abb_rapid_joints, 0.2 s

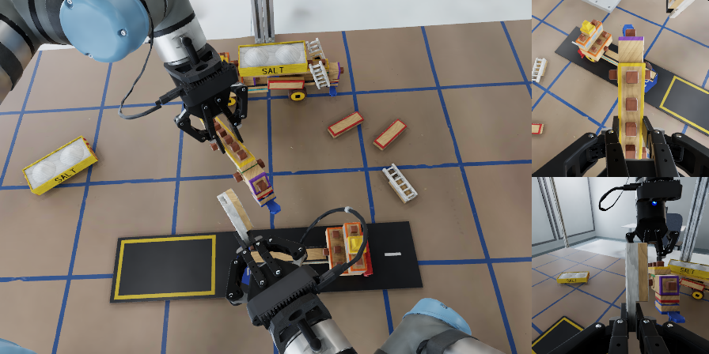R joints 133 -88 145 -219 -102 4, 322 32 286, 81 48 -33, 51 -86 0, 11. L joints -100 -113 -73 -106 72 -218, 510 62 258, -40 -25 -88, -51 86 -1, 32. Camera 197 -27 807, 40 4 -92, -3 -100 -6
T_ROB_R: MoveAbsJ [132.9,-87.6,145.1,-219.3,-101.6,3.6], vmax, fine, tool0;
T_ROB_R: g_MoveTo 10.5;
T_ROB_L: MoveAbsJ [-100.1,-112.7,-73.0,-105.7,72.0,-218.0], vmax, fine, tool0;
T_ROB_L: g_MoveTo 31.6;

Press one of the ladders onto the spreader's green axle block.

T_ROB_R: MoveAbsJ [130.1,-69.4,139.5,-232.0,-99.0,2.8], vmax, fine, tool0;
T_ROB_R: g_MoveTo 0.5;
T_ROB_L: g_MoveTo 0.2;
